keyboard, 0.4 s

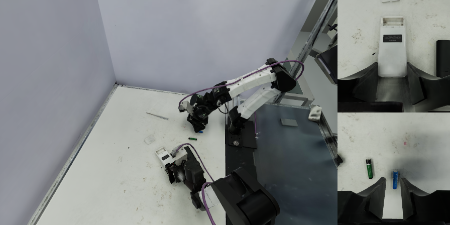R 149 786 629, -44 90 7, 20 2 98, 26. L 22 808 419, -52 38 77, 83 -1 56, 54. Camera 826, 1 73 68, 100 -1 0

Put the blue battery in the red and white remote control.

R> d6 f9 w1 e1 l3 L> x34
